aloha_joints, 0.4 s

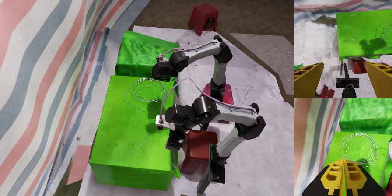R joints 30 100 92 -59 41 95, 398 -130 222, 58 -42 -70, -81 -38 -45, 0. L joints 14 77 98 -84 7 10, 272 275 302, 45 -2 -89, 2 -100 3, 94. Camera 283 762 1192, 10 -60 -80, -99 -17 0
[0.241, 1.352, 1.708, -1.473, 0.125, 0.181, 1.00, 0.515, 1.741, 1.612, -1.030, 0.713, 1.652, 0.00]

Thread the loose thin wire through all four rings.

[0.241, 1.352, 1.708, -1.473, 0.125, 0.181, 1.00, 0.511, 1.551, 1.657, -0.807, 0.764, 1.364, 0.00]
